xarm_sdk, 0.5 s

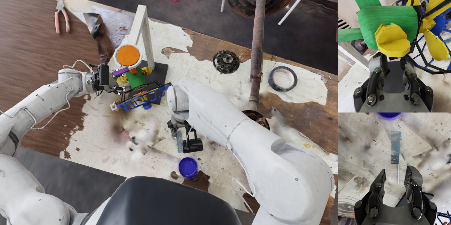R 351 -3 82, -23 -5 -97, -41 91 5, 44. L 476 217 148, 30 -95 -4, -91 -27 -31, 25. Camera 203 4 833, 27 7 -96, 26 -97 0
right.set_servo_cartesian([350.6, -3.2, 82.2, 177.0, -13.0, -154.8])
right.set_gripper_position(310)
left.set_servo_cartesian([476.5, 217.1, 148.0, -98.1, -71.5, -155.0])
left.set_gripper_position(179)

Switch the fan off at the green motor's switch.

right.set_servo_cartesian([350.8, -3.1, 82.3, 177.0, -13.0, -154.8])
right.set_gripper_position(312)
left.set_servo_cartesian([476.5, 214.0, 153.7, -95.3, -71.2, -158.0])
left.set_gripper_position(0)
